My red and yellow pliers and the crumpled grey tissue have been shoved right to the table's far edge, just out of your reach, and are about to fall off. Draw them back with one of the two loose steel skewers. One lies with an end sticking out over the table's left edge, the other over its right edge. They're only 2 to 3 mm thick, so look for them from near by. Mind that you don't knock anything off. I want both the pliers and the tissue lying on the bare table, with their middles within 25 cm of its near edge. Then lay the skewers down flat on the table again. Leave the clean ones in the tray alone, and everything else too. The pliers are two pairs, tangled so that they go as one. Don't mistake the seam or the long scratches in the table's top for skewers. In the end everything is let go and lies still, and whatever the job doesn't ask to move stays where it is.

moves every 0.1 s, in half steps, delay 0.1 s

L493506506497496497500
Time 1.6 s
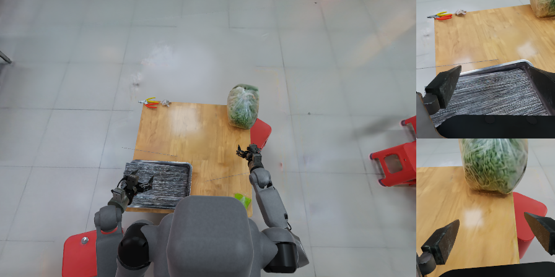C567 R562808373488555583599502514089e588762223 L421773320527562574594499466088e418735176

L485512514494490493500
L470524529489482488494e467518528
L461532537486476481494e449518540
L450544544483470477491
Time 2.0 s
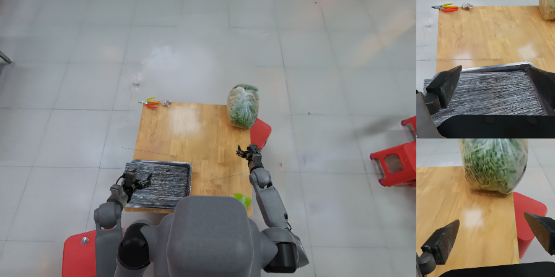C567 R562808373488555583599502514089e588762223 L416776323524564573597490476086e413736179

L443548549480466476494
L442560541475468479492e370448561
L442560541474468477494e400468569
L442558543476468476491
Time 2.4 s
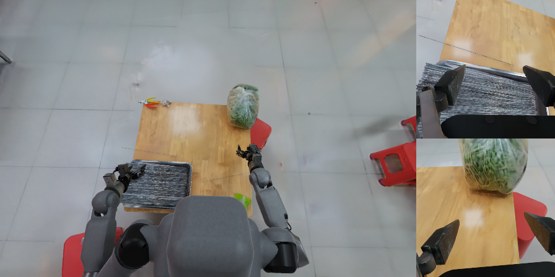C567 R562808373488555583599502514089e588762223 L404786335519572567595468506075e390731192

L439552548479466478494
L439548550480466476491e455512577
L440548552480466476494e458508581
L433552551479466478491
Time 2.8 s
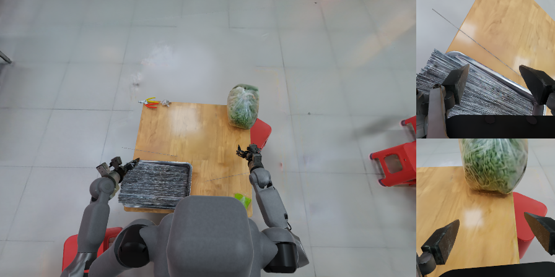C567 R562808373488555583599502514089e588762223 L395795343518577561584456531067e381733206

L437550551478466476494
L438548553478464476492e464494588
L438548554478464476494e457478591
L433552548476466476491
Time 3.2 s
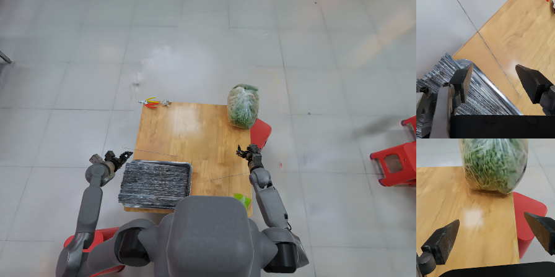C567 R562808373488555583599502514089e588762223 L383804354518583553564449558058e376735223

L435552549478466476494
L436548553480464476491e492502596
L438548554480464476494e496498603
L438556546479468480492
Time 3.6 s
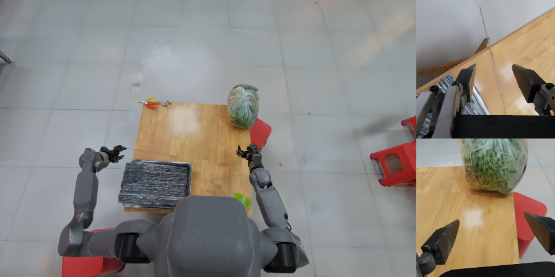C567 R562808373488555583599502514089e588762223 L372814364522587544538450578049e374736242

L453558547482470482494
L474560542489480486500
L488558539494488491500e523504575
L497548523495494495500e511496551
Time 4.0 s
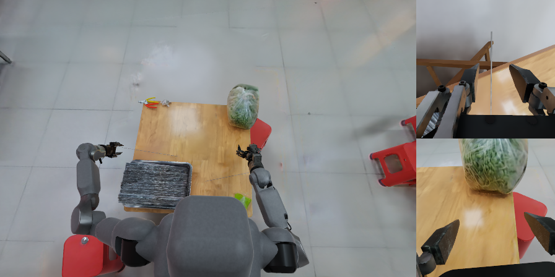C567 R562808373488555583599502514089e588762223 L364827374526588539517456588042e379739261

L501536512
L501518506
L502506502
hold
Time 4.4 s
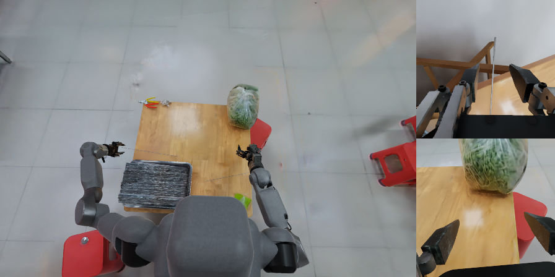C567 R562808373488555583599502514089e588762223 L364832376526589538516457589042e380739267

hold
L501504506
L502512508
L509528512500500500490
L510540516500498500490
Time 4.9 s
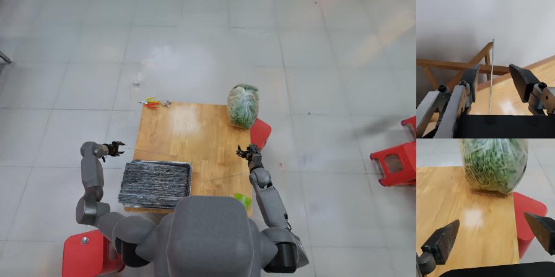C567 R562808373488555583599502514089e588762223 L364834377525589538517457589040e382739270

L513546520500498500485e516498537
L510546518500500500490e518494543
L504534509498500500493
L503524505
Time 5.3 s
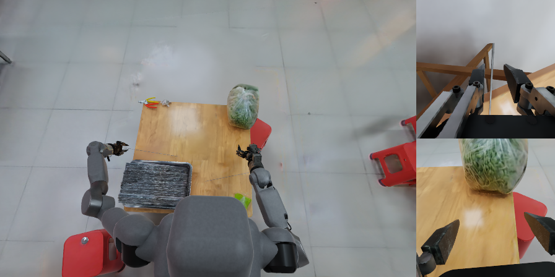C567 R562808373488555583599502514089e588762223 L367842381526588539516456588026e385739276

L499510504500500500474
L502504502500500500475
L500502498500500500485
hold
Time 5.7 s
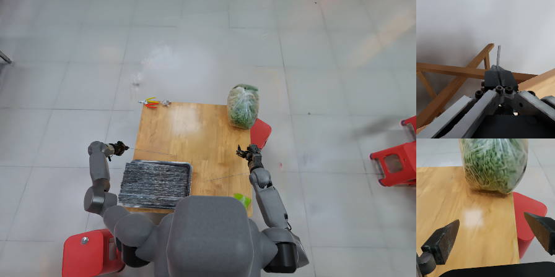C567 R562808373488555583599502514089e588762223 L367844382526589539516456589002e387739278

hold
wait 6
R494500501500496500500 L500488502
R490500500502490502500 L500476502
R480502502504480501500 L505450515502500502498
